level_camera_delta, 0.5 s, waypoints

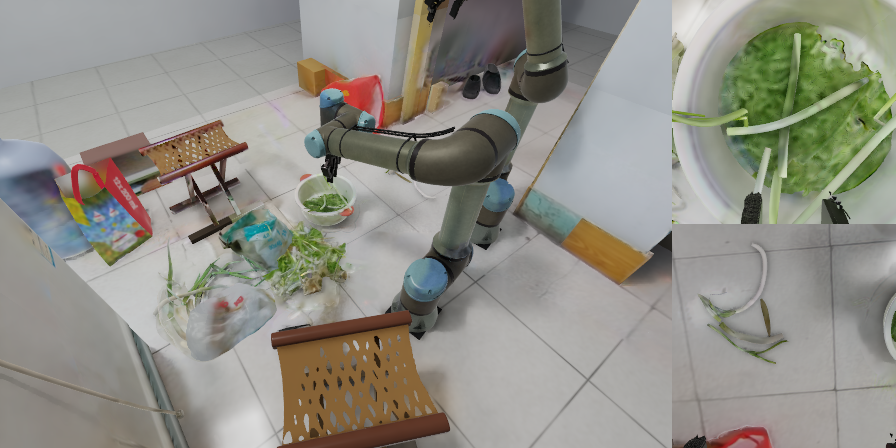R 313 316 1112, -10 98 18, -87 0 -50, 87. L -17 793 952, -1 100 0, 40 1 92, 32. Camera 1014, 0 74 67, 100 0 0

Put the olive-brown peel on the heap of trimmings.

R500500500500500500501 L652517618500523499500
